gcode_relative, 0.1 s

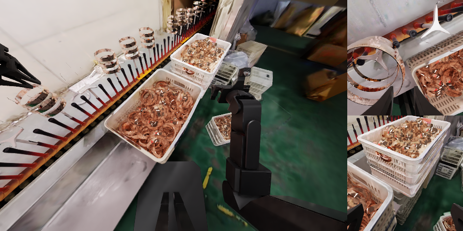R 556 -226 412, 94 1 -35, 1 -100 1, 99. L 472 476 488, 18 -11 -98, 54 -82 19, 24. Base. Camera 219 23 730, 49 -4 -87, -1 -100 4

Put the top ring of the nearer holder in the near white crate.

T2 G91 G1 X1.1 Y2.4 Z-3.9 A-1.1 B0.8 C0.2 S23.5
